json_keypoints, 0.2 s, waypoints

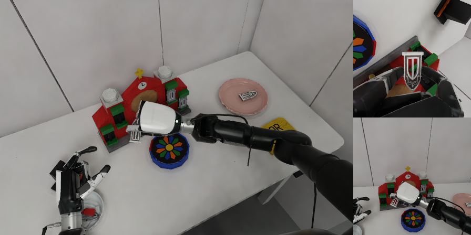R 534 54 141, 52 40 -75, 17 81 56, 30, tips -8 124 177, -7 176 178, -9 118 108, -35 125 113, -59 129 105. L 464 181 191, 16 -97 19, 92 21 33, 48, tips 9 114 182, 9 185 180, 12 122 112, 39 125 116, 64 129 106. Camera 92 140 789, 53 -28 -80, -46 -89 0
{"right": {"points": [471.1, 5.1, 231.1, 529.5, 33.4, 127.1, 538.2, 74.0, 155.0], "thumb": [-8.2, 124.1, 176.9], "index": [-6.6, 176.1, 177.5], "middle": [-8.8, 118.3, 108.1], "ring": [-34.5, 125.3, 113.0], "little": [-58.8, 128.8, 105.5]}, "left": {"points": [445.0, 297.2, 168.1, 494.9, 188.1, 202.2, 432.4, 173.6, 179.6], "thumb": [9.2, 114.2, 182.3], "index": [8.9, 185.1, 179.8], "middle": [11.8, 121.5, 112.0], "ring": [39.0, 125.1, 115.5], "little": [64.0, 129.0, 105.7]}}

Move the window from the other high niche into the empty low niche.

{"right": {"points": [471.0, -12.8, 233.2, 519.4, 36.9, 134.1, 526.9, 59.1, 153.5], "thumb": [-8.3, 124.0, 177.0], "index": [-6.7, 176.9, 177.7]}, "left": {"points": [445.2, 297.1, 167.8, 497.1, 188.4, 202.7, 430.3, 173.1, 178.6], "thumb": [9.2, 114.4, 182.3]}}
